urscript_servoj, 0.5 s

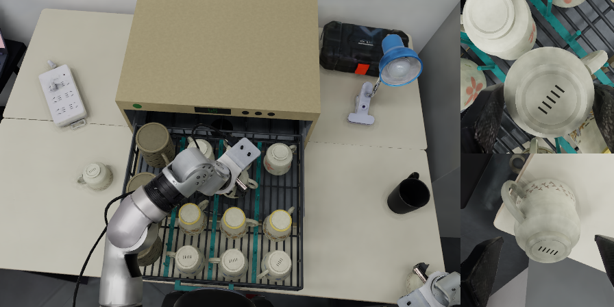R joints -86 -105 116 31 -31 -47 19, 175 -459 66, 13 -22 -97, 83 56 -2, 77. L joints -110 27 -67 40 -110 80 20, 360 -7 166, 32 -27 -91, -68 -74 -2, 65. Camera 78 -20 958, 40 3 -92, 7 -100 0
servoj([-1.4988, -1.8290, 2.0298, 0.5372, -0.5389, -0.8145, 0.3347]) # right
rq_move(16) # right
servoj([-1.9251, 0.4691, -1.1654, 0.7014, -1.9126, 1.3956, 0.3504]) # left
rq_move(54) # left

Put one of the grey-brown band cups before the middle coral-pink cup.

servoj([-1.4128, -1.7415, 2.0837, 0.6118, -0.4966, -0.7456, 0.2238]) # right
rq_move(13) # right
servoj([-1.7893, 0.4381, -1.0186, 0.6475, -1.8726, 1.3920, 0.4826]) # left
rq_move(109) # left
